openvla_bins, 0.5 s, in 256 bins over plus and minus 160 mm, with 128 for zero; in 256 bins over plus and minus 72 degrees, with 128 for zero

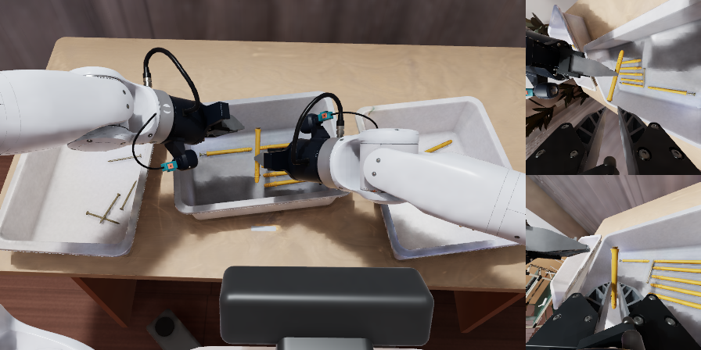R -4 -28 837, -70 -6 71, 71 -5 70, 7. L -45 -84 810, 69 1 72, -71 19 68, 16. Camera 835, 0 -51 -86

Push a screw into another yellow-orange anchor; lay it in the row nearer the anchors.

144 116 111 90 148 150 0 96 130 138 75 106 83 53
